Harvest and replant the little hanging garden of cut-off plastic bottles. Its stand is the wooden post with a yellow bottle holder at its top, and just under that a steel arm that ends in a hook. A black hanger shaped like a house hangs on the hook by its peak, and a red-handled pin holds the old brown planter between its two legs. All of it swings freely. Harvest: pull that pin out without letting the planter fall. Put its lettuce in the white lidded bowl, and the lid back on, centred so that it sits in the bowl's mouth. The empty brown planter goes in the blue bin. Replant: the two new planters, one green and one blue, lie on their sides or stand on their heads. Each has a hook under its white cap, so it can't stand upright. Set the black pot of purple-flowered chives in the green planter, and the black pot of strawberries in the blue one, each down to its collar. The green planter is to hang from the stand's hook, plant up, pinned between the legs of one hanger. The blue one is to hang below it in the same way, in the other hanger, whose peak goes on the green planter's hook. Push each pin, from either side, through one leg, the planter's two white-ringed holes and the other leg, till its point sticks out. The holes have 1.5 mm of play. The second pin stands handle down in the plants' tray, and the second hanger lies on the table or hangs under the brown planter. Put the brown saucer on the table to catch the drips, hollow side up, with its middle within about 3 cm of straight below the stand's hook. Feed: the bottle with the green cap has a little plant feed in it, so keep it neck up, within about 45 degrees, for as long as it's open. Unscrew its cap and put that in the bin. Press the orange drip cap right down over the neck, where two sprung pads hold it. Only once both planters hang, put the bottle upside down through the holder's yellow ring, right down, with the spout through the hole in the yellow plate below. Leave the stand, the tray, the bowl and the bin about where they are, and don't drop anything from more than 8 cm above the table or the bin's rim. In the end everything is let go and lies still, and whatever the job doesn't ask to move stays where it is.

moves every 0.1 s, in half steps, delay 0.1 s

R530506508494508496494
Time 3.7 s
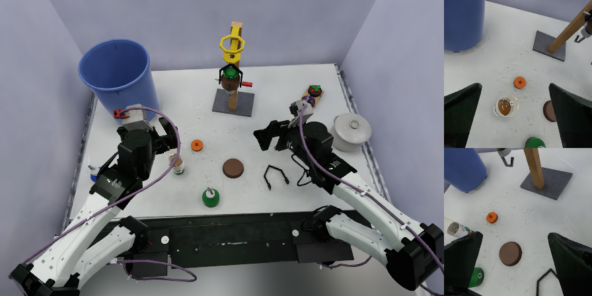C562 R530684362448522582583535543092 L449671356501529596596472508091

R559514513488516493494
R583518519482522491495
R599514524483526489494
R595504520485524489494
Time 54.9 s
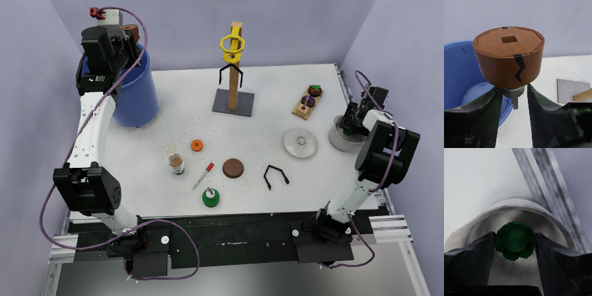C562 R622730392522580555592503460053 L426647414505525597600491497031

L426584530480480507490
L420590529478478507490
L428584526480480507490
L435578522480484507490
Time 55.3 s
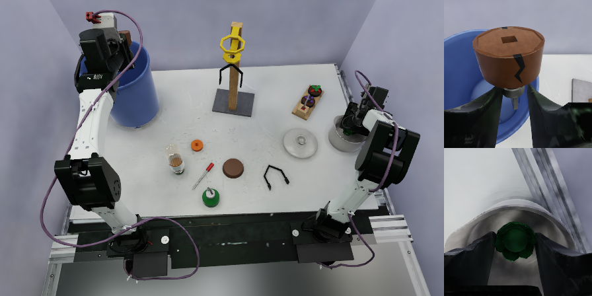C562 R622730392522580555592503460053 L417655417496531595600493507031

L445568517482486507490
L447562515484488507490
L451560513486488505490
L455558513486490505490
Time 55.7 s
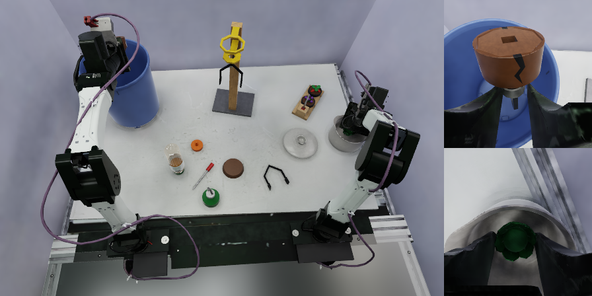C562 R622730392522580555592503460053 L411661418490536593599495513031

L461554512486490503490
L463554512488492503490
L465552512488492503490
L465550510488492503490
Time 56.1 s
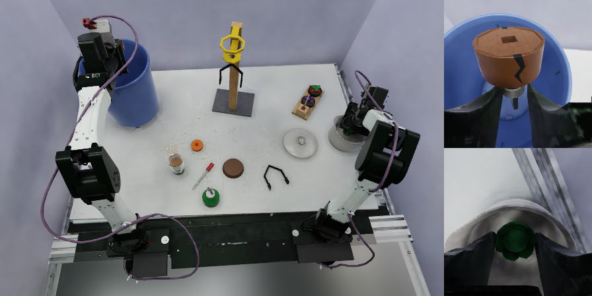C562 R622730392522580555592503460053 L408663419487538592599496516031

L465550512488492503490
L469548510488494503490
L473544510490496503490
L475538509490496503490
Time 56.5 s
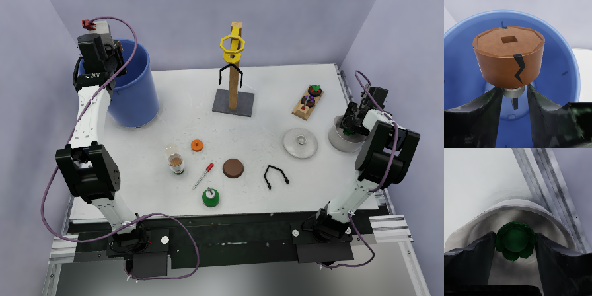C562 R622730392522580555592503460053 L406666419485539591598497518031

L477534509492496502490
L479534509492496502490
L479536509492496502490
L482534507492496502490
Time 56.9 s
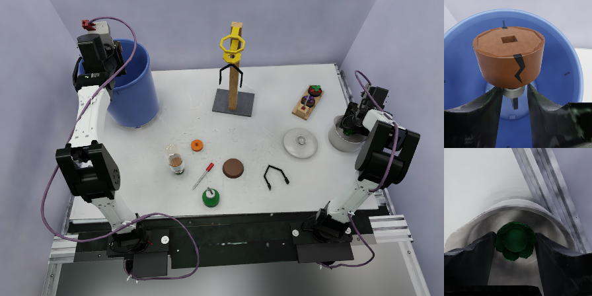C562 R622730392522580555592503460053 L405667420484540590598498519031

L488522503494498502490
L496508500
L500496498
L502492500
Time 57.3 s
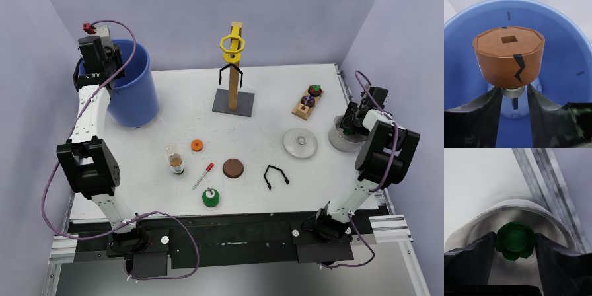C562 R622730392522580556592503460053 L403671420483543588598499520031

L502492500
L502492498
L502496498
hold
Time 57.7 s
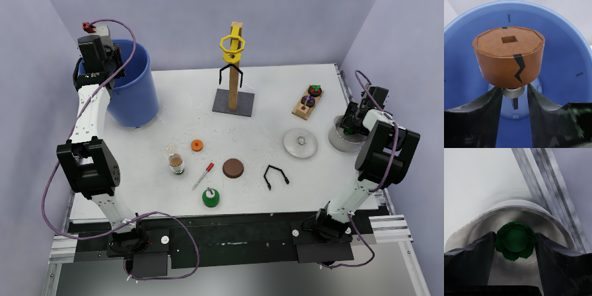C562 R622730392522580556592503460053 L403670421483543589598499520031

hold
R500500500500500500514 L502498498500500500530
R500500500500500500508 L502498498500500500530
R500500500500500500507 L502498498500500500529
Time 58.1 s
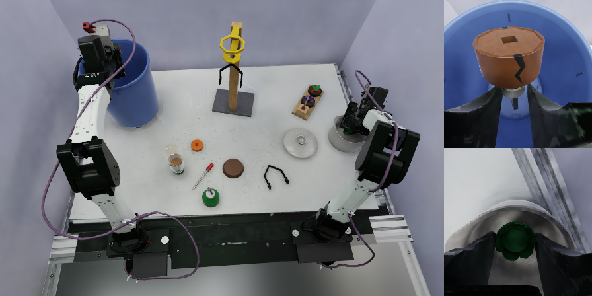C562 R622730392522580556592503460058 L403670421483543589598499520044

hold
hold
R500500498
R495466486502500498500 L508460470491504489500
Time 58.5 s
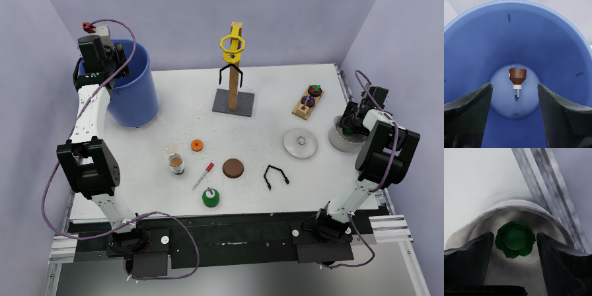C562 R622730392522580556592503460060 L403670421483543589598499520060

R488434471 L511420445481506481500
R484422461 L524406429476508473492
R480412457 L535428422470508468492
R482422459 L549488419456510463494
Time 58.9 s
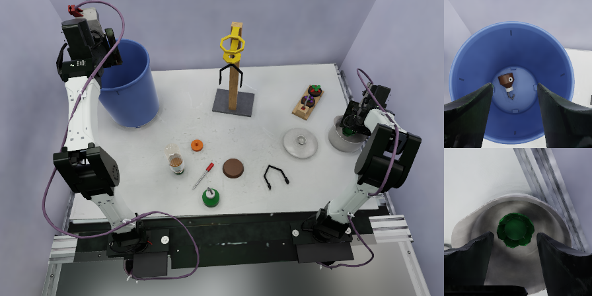C562 R621723389522579557592503461060 L404647415486541590598495518053

R481440455 L567538420446512459494
R479450451494500502500 L576562428442512457495
R479452453494500502500 L580572433442510459500
R484462463 L592572439446512459495
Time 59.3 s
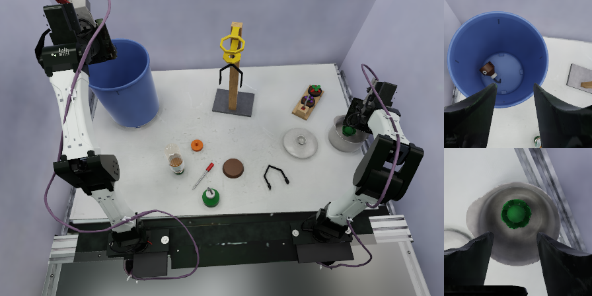C562 R619716384522580556592503461060 L410643405496555584597484516048

R489470475 L602572442448512461495
R493480484 L612574442450512459500
R495484488 L587564459460508468500
R495482490 L582566465462508470495
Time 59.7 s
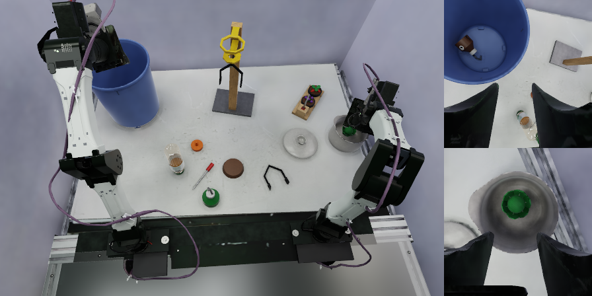C562 R618714382521581555592503460060 L421646398507565575596474514044

R496482492 L582566471466506470495
R496482494 L596572469464508468500
R498486496 L586566473468508472500
R500494498 L588550473475506475500
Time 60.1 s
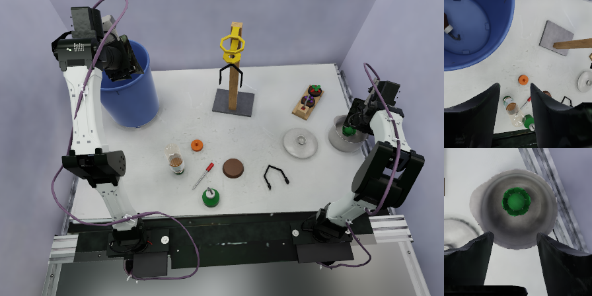C562 R618712381522580556592503461060 L433656395517576563592465516040

L584542473479506475500
R500504500 L592548473478506473500
L579538483483506475500
L579546489483504475492
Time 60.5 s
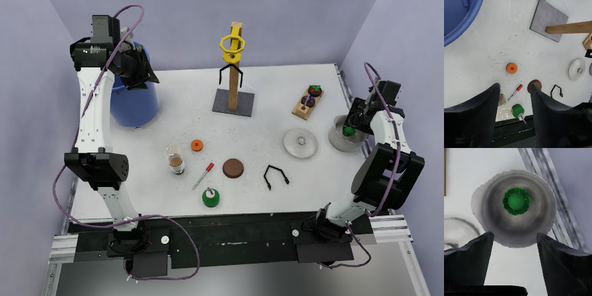C562 R618711381522580556592503461060 L442661392524579556590460517040

L579552489481504475492
L587560487480504473494
L577546488483506477500
L577550492483506475500
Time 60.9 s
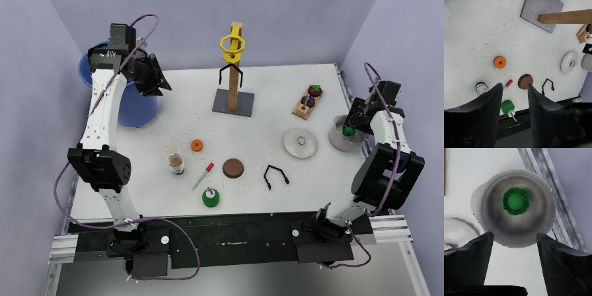C562 R618711381522580556592502460060 L451669391532581549587454519032

L574552494483504475500
L580568495480506473500
L571558492481506477500
L570562496481506477500
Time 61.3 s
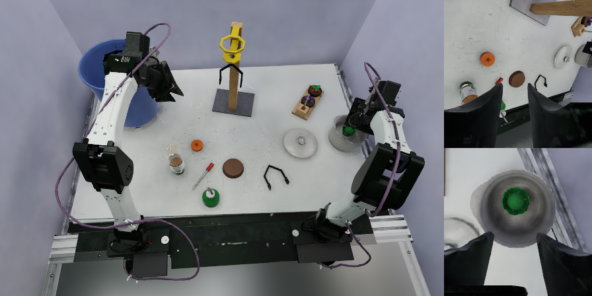C562 R618711381522580556592502460060 L460676391539581544583448521032

L568572502479506477500
L572594504473506474500
L564588502475506479500
L562598504473506478500
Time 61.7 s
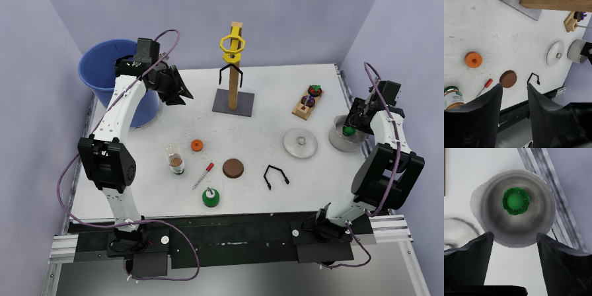C562 R618711381522580556592502460060 L468684393548579539579442521032

L560598505473506478500
L564604510471508476500
L556594503473508478500
L554600503471508478500
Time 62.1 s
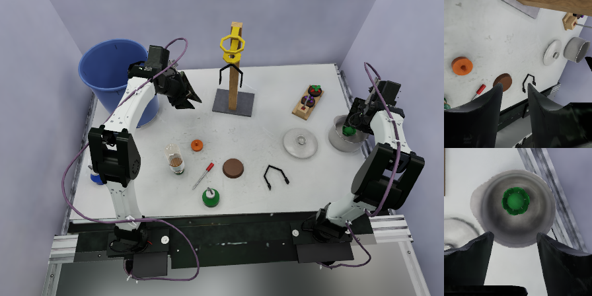C562 R618712381522580556592502460060 L474693396553577535575438523032

L550600503471508476500
L552602507471508476500
L546594503471508478500
L540582500473508480500
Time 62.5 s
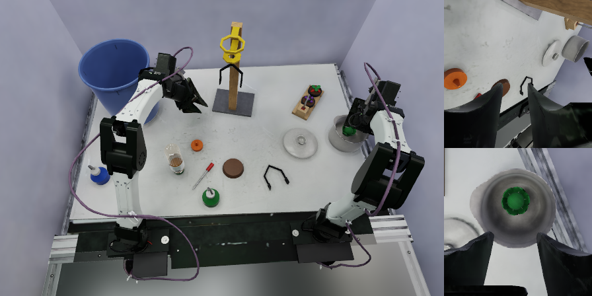C562 R618712381522580555592502460060 L478705399559576527571435527032

L536560502479508481500
L532546504483506481500
L528542502485506483500
L524542497483506485500
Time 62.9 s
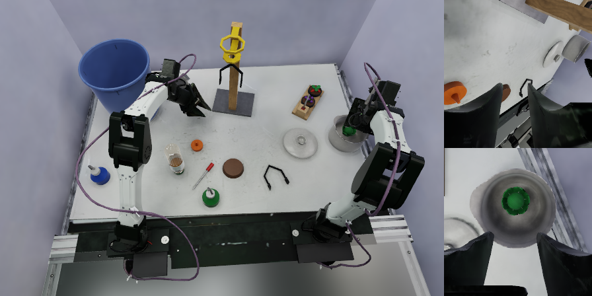C562 R618712381522580555592502460060 L481714402564574522568433530032

L524540495483506485500
L522538493483506487500
L521536489483506487500
L521536487483504487500
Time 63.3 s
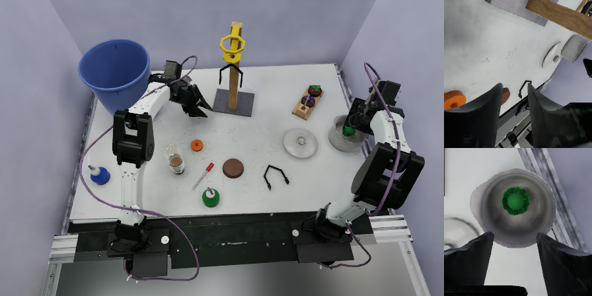C562 R618712381522580555592502460060 L482717404566572520566431530032

L519536487483504489500
L517532487483504489500
L515530485482504491500
L515524483484504491500
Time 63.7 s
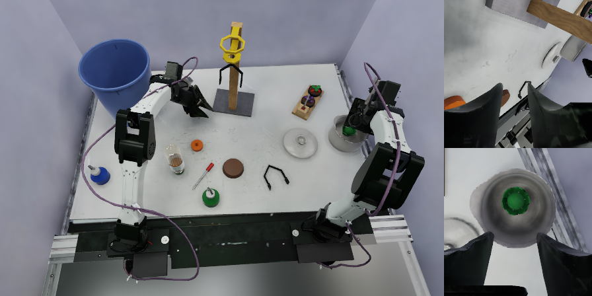C562 R618712381522580555592502460060 L483719405568571519565430530032

L513522479484504491500
L513520479484504491500
L513520479484504493500
L511522481484502493500
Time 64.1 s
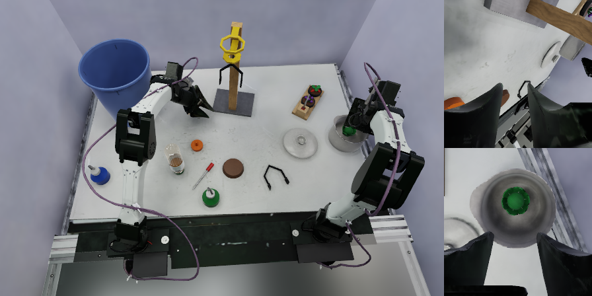C562 R618712381522580555592502460060 L484720405569570517564429531032

L507516484488502497500
L505508488492500498500
L502500492
L500498496
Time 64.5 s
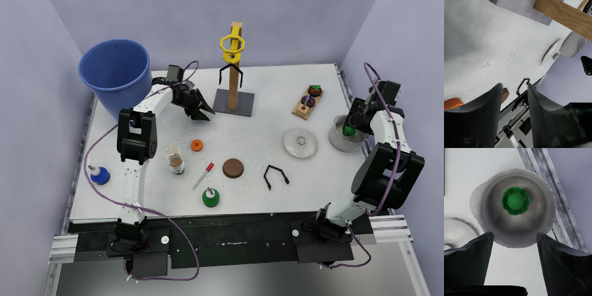C562 R618712381522580555592502460060 L485722403571570514563430534032

hold
hold
hold
hold
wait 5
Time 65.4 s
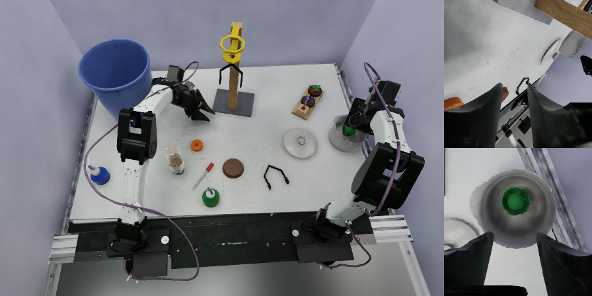C562 R618712381522580556592502460060 L485723403571570513562430535032

hold
L500496502
R470492498494498504500 L500496500
R442486497490498505500 L500496500
R416478491486496507500 L498496502
R425486486486500507500 L500494504
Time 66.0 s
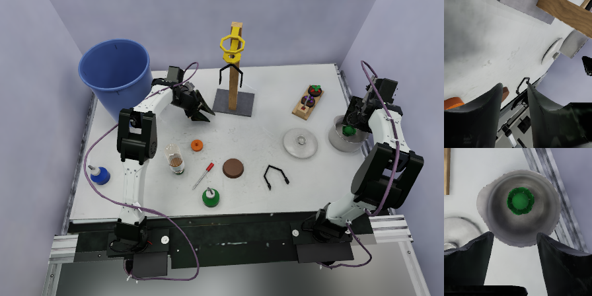C562 R614710383521581556593502463060 L485723402571570512562430535032

R427496474483506509500 L500494504
R426502470481508509500 L500492504
R416502469479508509500 L500494504
R429498474484508507500 L500494504
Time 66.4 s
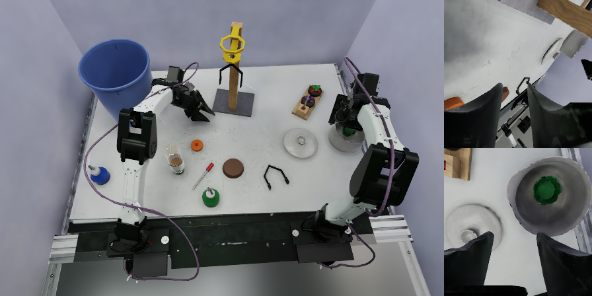C562 R601710382516585551594502467060 L485723402571570512562430535032

R431510474484508507500 L500494502
R435526472482510507500 L500494504
R430536472480510507500 L500494504
R437536474480508507500 L500494504
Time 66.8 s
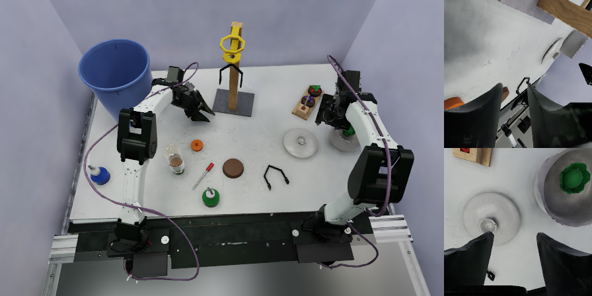C562 R589710381513587547595503469060 L485723402571570512562430535032

R447538473482510505500 L500494502
R463536474484512503500 L500494504
R469534474486512503500 L500494502
R473536474486510503500 L500496502
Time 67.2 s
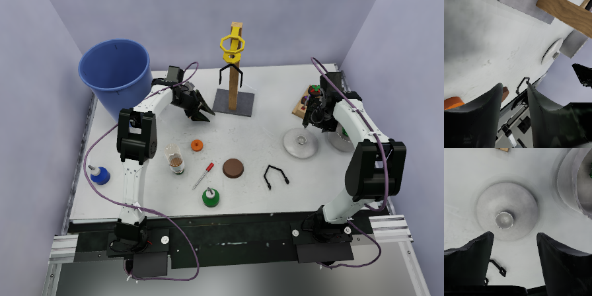C562 R580714381510590543595503470060 L484723402571570513562430535032

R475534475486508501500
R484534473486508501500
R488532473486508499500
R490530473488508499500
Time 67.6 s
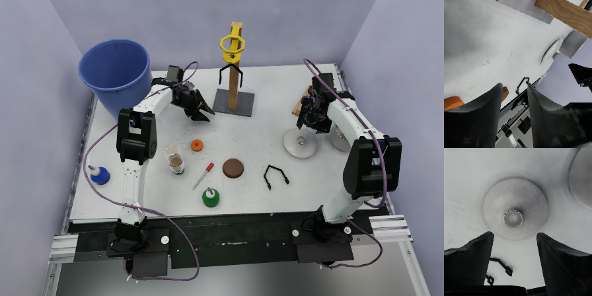C562 R575716381509591541595504470060 L484722403571570513563430535032

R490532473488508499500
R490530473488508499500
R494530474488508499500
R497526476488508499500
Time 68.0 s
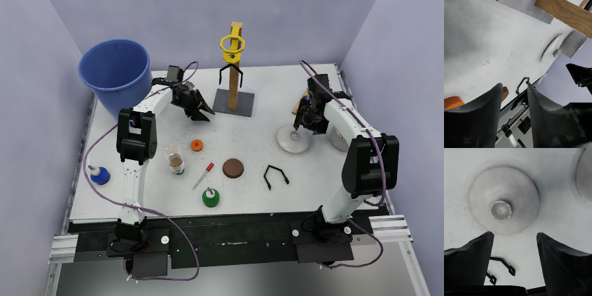C562 R573717380509591540595504470060 L484722403571570513563430535032

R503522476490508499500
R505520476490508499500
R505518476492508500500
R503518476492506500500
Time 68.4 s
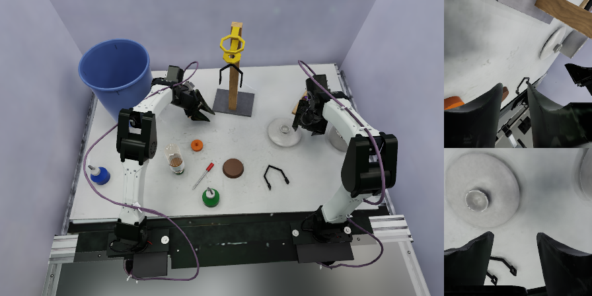C562 R572718380509592539595504469060 L484722403571570513563430535032

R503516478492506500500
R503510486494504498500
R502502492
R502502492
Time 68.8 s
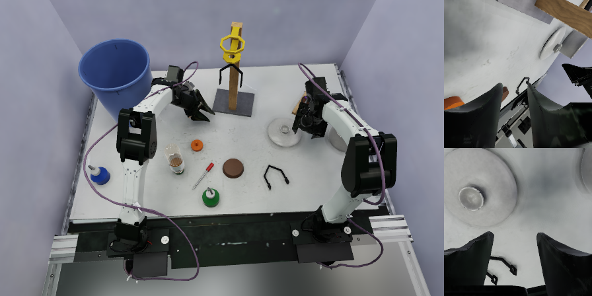C562 R573720378510593536594503466060 L484722403571570513563430535032

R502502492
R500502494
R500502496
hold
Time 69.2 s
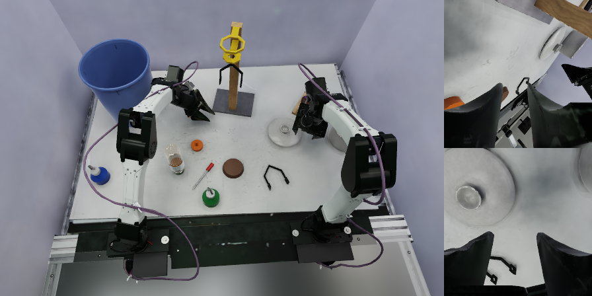C562 R573720377511593535594502466060 L484722403571570513563430535032

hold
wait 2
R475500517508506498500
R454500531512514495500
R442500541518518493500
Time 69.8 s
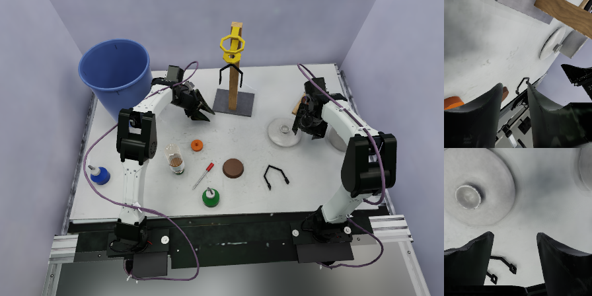C562 R570721377512593535594501465060 L484722403571570513563430535032

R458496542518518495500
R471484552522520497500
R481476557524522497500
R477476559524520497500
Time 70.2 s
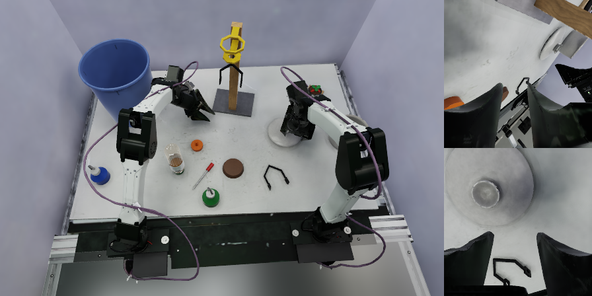C562 R564723379517592536592498461060 L484722403571570513563430535032

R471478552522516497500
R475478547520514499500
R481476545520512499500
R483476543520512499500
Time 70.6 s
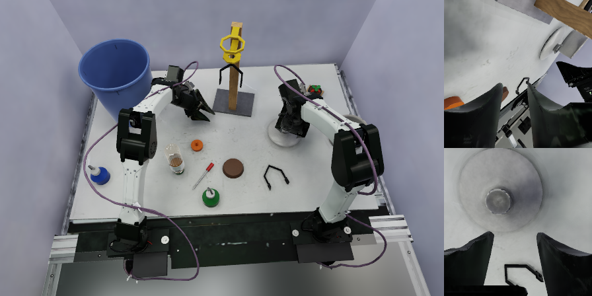C562 R560724382521590539590498456060 L484722403571570513563430535032

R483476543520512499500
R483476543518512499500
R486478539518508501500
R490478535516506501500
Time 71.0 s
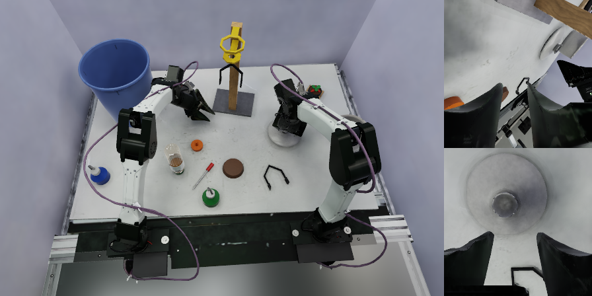C562 R558723384524588541588498453060 L484722403571570513563430535032

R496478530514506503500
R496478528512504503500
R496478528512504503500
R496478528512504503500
